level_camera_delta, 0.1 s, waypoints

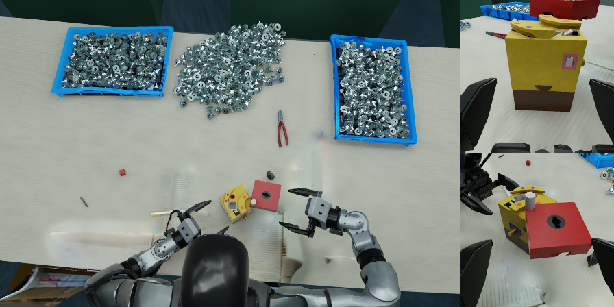R 157 1007 184, -89 35 30, 32 0 95, 81. L -27 1092 175, 83 8 55, 55 1 -84, 81. Camera 1158, 1 95 31, 100 -1 0

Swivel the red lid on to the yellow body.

R499500500500500501501 L504501501499500500501
